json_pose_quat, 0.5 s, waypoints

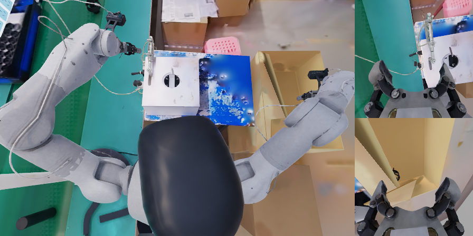R 390 -687 168, 18 -32 -93, -12 -95 30, 126. L 559 240 324, 56 -9 -82, -16 -99 0, 126. Camera 48 3 960, 28 0 -96, 1 -100 0
{"right": {"position": [0.390, -0.687, 0.168], "rotation": [0.159, 0.981, -0.045, 0.101], "gripper": 0.126}, "left": {"position": [0.559, 0.240, 0.324], "rotation": [0.022, 0.952, -0.075, 0.297], "gripper": 0.126}}

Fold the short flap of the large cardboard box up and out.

{"right": {"position": [0.383, -0.686, 0.128], "rotation": [0.135, 0.991, 0.012, 0.010], "gripper": 0.072}}
